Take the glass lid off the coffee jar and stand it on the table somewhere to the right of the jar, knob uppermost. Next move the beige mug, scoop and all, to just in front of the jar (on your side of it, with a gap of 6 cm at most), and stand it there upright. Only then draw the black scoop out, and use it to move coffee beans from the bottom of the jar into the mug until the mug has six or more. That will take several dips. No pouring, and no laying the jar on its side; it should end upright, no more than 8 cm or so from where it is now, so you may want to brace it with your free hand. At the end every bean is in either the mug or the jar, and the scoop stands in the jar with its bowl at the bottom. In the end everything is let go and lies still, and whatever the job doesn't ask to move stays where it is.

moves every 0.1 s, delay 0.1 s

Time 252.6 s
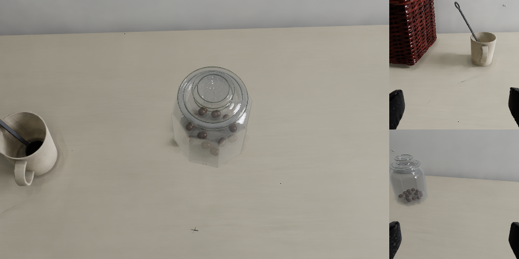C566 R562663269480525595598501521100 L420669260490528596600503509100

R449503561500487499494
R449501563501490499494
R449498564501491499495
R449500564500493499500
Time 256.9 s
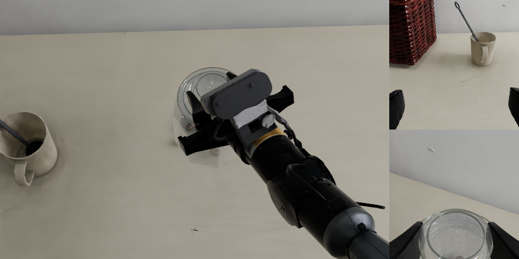C566 R505672347458540581589500546057 L420669260490528596600503509100

R561477511506512503490
R572493513505514502490
R569509513506513502490
R562518512506512502490
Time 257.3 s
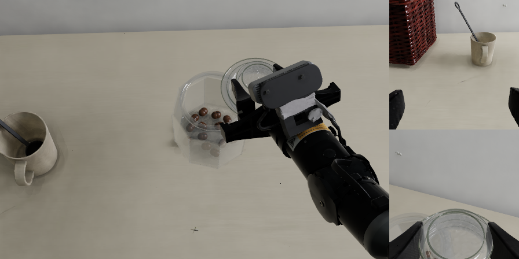C566 R524671349468539586594501534057 L420669260490528596600503509100

R551532510506509501490
R543547508504508501490
R530552507505505501490
R520552506506503501490
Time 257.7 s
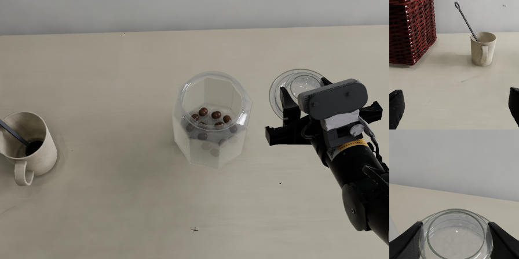C566 R542686351479539590597501523057 L420669260490528596600503509100

R509540505507501501490
R502530504507500501490
R499514504506499501490
R499503505507499501490
